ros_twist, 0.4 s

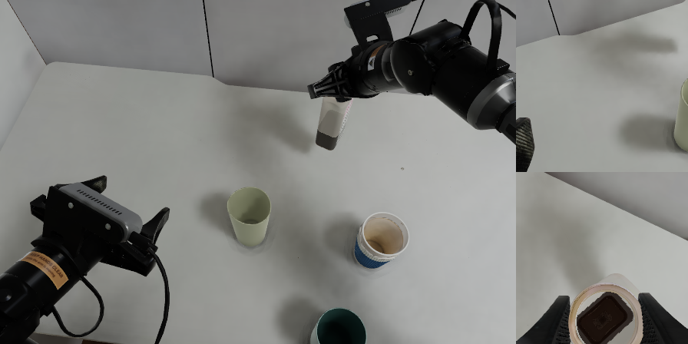R 456 -49 234, 55 28 -79, 46 -89 1, 35. L 210 228 238, 85 -29 -44, -35 -93 -7, 91. Camera -9 36 717, 50 5 -86, 11 -99 0

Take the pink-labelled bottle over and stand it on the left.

right_twist: {linear: {x: -0.105, y: 0.039, z: 0.087}, angular: {x: 0.01, y: 0.02, z: 0.55}}
right_gripper: {position: 0.028}
left_twist: {linear: {x: 0.025, y: -0.111, z: -0.018}, angular: {x: -0.02, y: -0.08, z: -0.57}}
left_gripper: {position: 0.086}
